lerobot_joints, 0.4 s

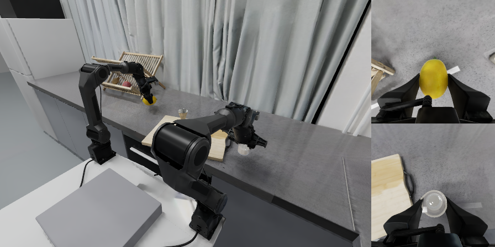R joints -7 58 -41 3 43 -3, 258 -311 85, 56 -5 -83, -8 -100 1, 46. L joints 8 95 -77 -4 57 39, 386 337 74, 34 2 -94, -47 -86 -19, 58. Camera -317 -421 499, 71 48 -51, 56 -83 0
{"right_j1.pos": -6.9, "right_j2.pos": 57.8, "right_j3.pos": -40.8, "right_j4.pos": 3.0, "right_j5.pos": 42.7, "right_j6.pos": -3.3, "right_grip.pos": 46, "left_j1.pos": 7.8, "left_j2.pos": 94.8, "left_j3.pos": -76.9, "left_j4.pos": -3.7, "left_j5.pos": 56.8, "left_j6.pos": 39.4, "left_grip.pos": 58}

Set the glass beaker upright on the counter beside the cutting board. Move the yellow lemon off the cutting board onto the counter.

{"right_j1.pos": -11.1, "right_j2.pos": 59.0, "right_j3.pos": -35.8, "right_j4.pos": 4.1, "right_j5.pos": 36.9, "right_j6.pos": -4.1, "right_grip.pos": 34, "left_j1.pos": 11.2, "left_j2.pos": 97.8, "left_j3.pos": -75.5, "left_j4.pos": -3.1, "left_j5.pos": 51.4, "left_j6.pos": 38.0, "left_grip.pos": 47}
